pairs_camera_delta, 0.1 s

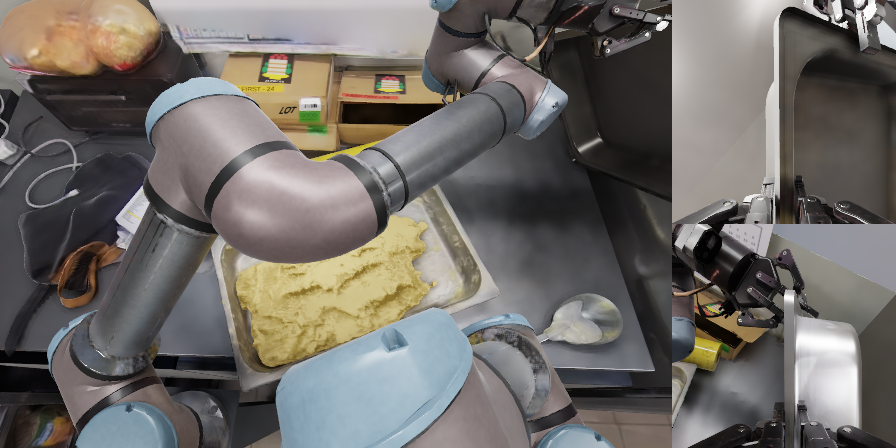R 472 -147 365, -3 -30 95, 89 -44 -11, 12. L 450 -278 460, 99 15 -1, -13 90 42, 18. Camera 769, -3 -44 -90

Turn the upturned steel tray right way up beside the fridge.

R: position x=+2 y=-1 z=-2 rotation rx=+0.1 ry=+0.2 rz=+0.3 grip=-12 | L: position x=+2 y=+0 z=+0 rotation rx=-0.2 ry=-0.2 rz=+0.1 grip=-17
